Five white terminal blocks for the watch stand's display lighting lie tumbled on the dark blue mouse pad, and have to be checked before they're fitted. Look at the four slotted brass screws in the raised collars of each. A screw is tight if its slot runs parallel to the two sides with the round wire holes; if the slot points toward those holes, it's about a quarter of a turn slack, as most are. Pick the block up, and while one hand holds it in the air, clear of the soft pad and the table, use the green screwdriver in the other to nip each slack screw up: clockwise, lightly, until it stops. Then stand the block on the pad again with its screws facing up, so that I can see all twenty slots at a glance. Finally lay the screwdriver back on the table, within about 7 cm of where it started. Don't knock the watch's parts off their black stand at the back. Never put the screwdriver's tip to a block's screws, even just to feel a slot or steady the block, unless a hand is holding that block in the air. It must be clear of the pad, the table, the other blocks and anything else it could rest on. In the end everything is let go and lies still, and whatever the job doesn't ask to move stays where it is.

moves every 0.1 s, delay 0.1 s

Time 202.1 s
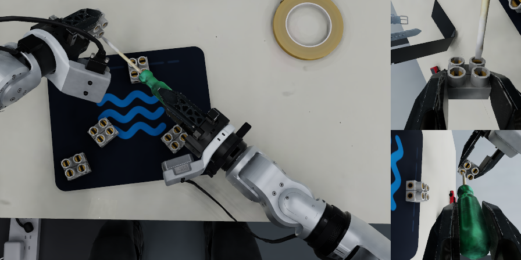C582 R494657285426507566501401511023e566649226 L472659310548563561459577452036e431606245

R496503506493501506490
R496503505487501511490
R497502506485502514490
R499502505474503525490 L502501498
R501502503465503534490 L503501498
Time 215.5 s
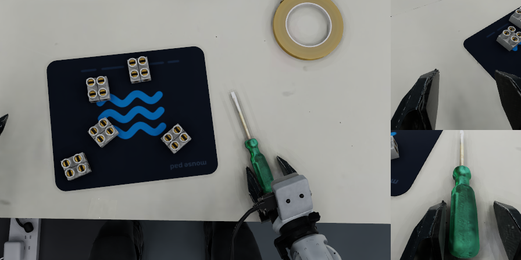C582 R535681262469548582594500535046e572634189 L435661281542555572587499450053e422601217

R503476491
R504471488
R503474492
R502476495
R503479495
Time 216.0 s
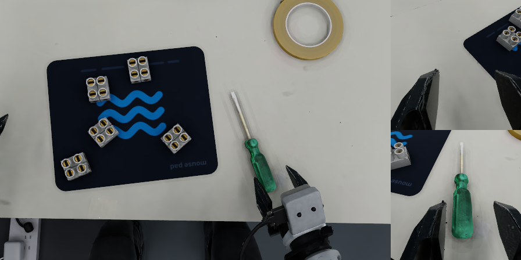C582 R537672258469549582594500535046e574626186 L435661281542555572587499450053e422601217

R503482493
R502484496e507480503
R502487497e507483505
R501490498
R502492498
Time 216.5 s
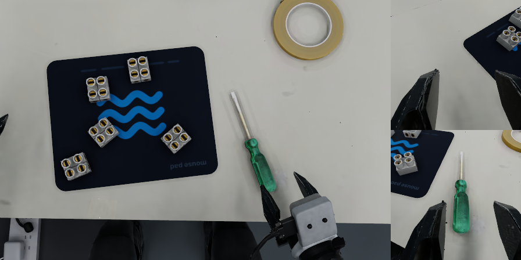C582 R538665255469548582593499536046e577617186 L435661281542555572587499450053e422601217

R502492497
R502493496
R501492496
R501494498e504490506
R500497500e505494507
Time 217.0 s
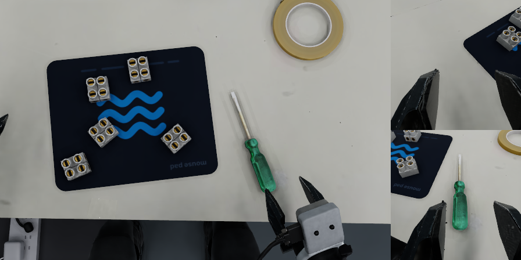C582 R539662253469548582594499535046e577613186 L435661281542555572587499450053e422601217

hold
R502502499
R501502499
R501502499
R501502499
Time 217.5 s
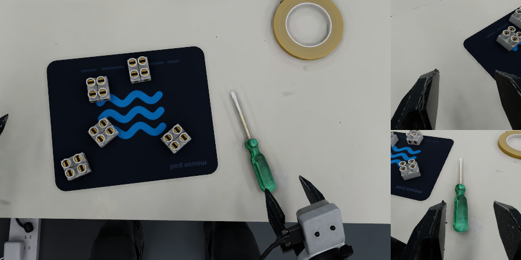C582 R538662253469547583594500535046e578612187 L435661281542555572587499450053e422601217

hold
hold
hold
hold
hold
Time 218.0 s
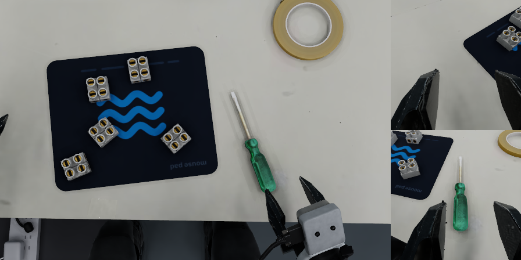C582 R538662253469547583594500535046e578612187 L435661281542555572587499450053e422601217

hold
hold
hold
hold
hold
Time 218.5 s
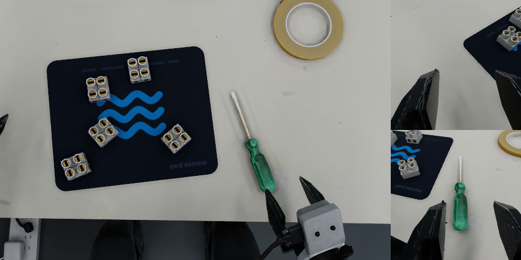C582 R538662253469547582594500535046e578612187 L435661281542555572587499450053e422601217

hold
hold
hold
hold
hold
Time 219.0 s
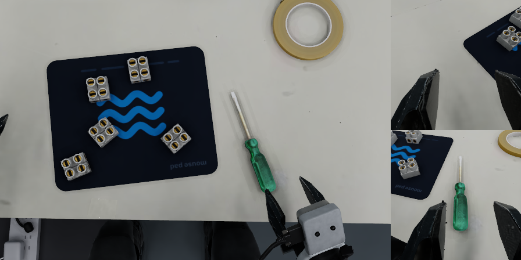C582 R538662253469547582594500535046e578612187 L435661281542555572587499450053e422601217

done
